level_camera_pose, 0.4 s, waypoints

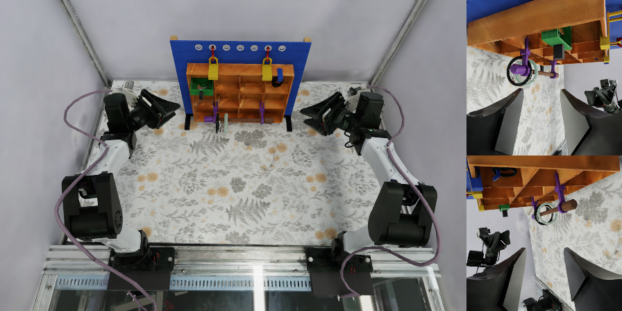R 237 750 577, -59 37 71, 41 90 -13, 46. L -193 754 603, 55 26 79, 45 -89 -2, 46. Camera 981, 0 87 50, 100 0 0
R559687394441537571541590487046 L452689401555526579545411498046

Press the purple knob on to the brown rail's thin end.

R571691383466552578571569485047 L440689389530542585574434507046
